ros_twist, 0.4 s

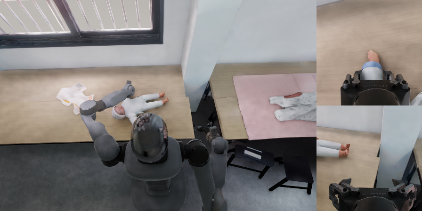R 305 -334 180, 79 23 -57, 27 -96 -1, 102. L 660 260 32, 46 19 -86, -3 -97 -23, 55. Camera -182 -37 1406, 46 1 -89, -2 -100 -2

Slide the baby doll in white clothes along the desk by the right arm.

right_twist: {linear: {x: 0.000, y: 0.000, z: 0.000}, angular: {x: 0.00, y: 0.00, z: 0.00}}
right_gripper: {position: 0.102}
left_twist: {linear: {x: 0.001, y: 0.001, z: 0.000}, angular: {x: 0.00, y: 0.01, z: 0.00}}
left_gripper: {position: 0.038}
